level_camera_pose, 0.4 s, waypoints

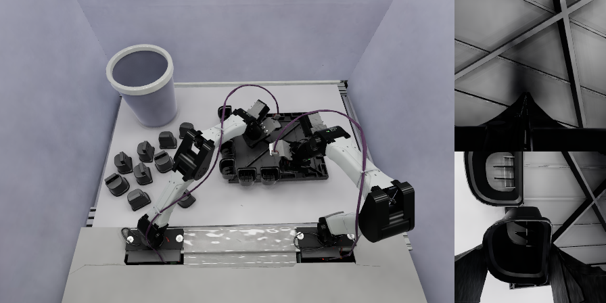R 231 832 416, -47 88 10, -5 -13 99, 60. L 114 940 560, 40 90 17, 41 -1 -91, 0. Camera 960, 0 87 49, 100 1 0
R558708354453588510495487599060 L528735390540590517541499409000

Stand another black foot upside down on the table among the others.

R557687354457580541530470590019 L527735389537592515541498409000
